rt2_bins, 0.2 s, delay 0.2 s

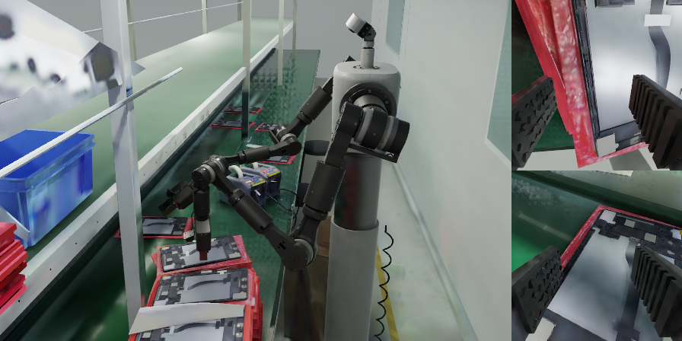R 752 -9 87, 72 41 -56, 50 -86 1, 48. L 488 402 152, 8 -26 -96, 28 -92 28, 49. Camera 125 1767 930, 13 -93 -34, -99 -14 0

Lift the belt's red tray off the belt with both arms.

0 137 104 121 143 136 105 103 128 128 128 128 128 128 102
